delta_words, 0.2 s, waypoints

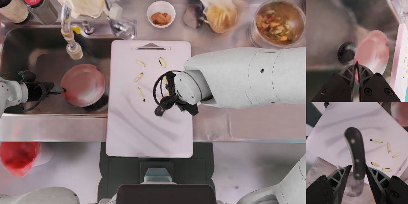R 63 737 169, -15 99 5, -55 -12 83, 37. L -373 872 239, 51 82 26, 80 -57 20, 3. Camera 861, -1 98 21, 100 1 0

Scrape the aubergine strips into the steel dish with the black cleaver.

R right 5 up 1 near 2 tipaway 6 ccw 4 tipleft 6 close 37 L close 3
